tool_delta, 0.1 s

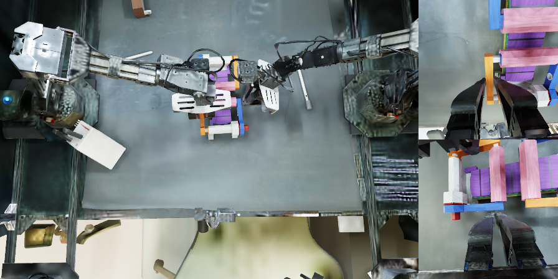R 95 972 289, -58 78 -25, -6 26 96, 0. L -31 966 249, 0 100 -3, 100 0 7, 11. Camera 1039, -1 98 18, 100 1 0

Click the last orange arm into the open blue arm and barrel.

R500500500500500500500 L499508499499504501489
